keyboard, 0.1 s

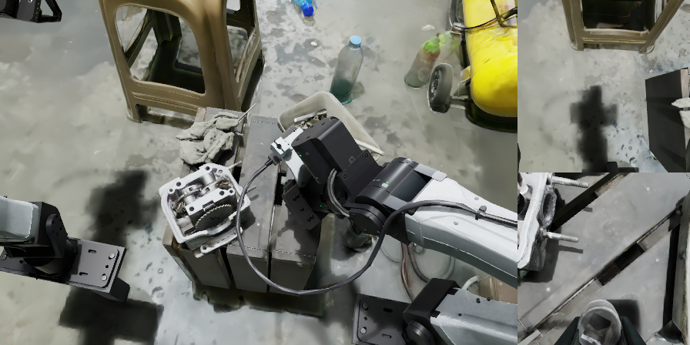R 54 612 274, -37 83 41, 74 -1 67, 22. L -341 411 467, 11 89 44, 98 -2 -21, 98. Camera 720, -1 89 45, 100 1 0

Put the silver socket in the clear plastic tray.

R> d3 r1 w8 x22
